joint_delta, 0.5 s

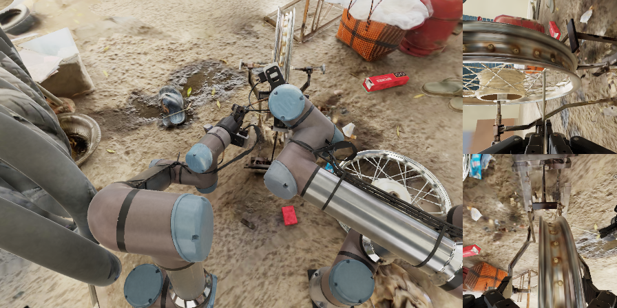R joints -37 -75 -106 -64 48 53, 523 -124 438, 72 -16 -67, 18 98 -4, 87. L joints -98 -100 -129 34 68 -86, 560 -8 330, 84 -48 -24, -23 9 -97, 5. Camera -106 49 1092, 53 -1 -85, -1 -100 0

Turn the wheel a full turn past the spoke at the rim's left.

R429417669526487377499 L500500500500500500495
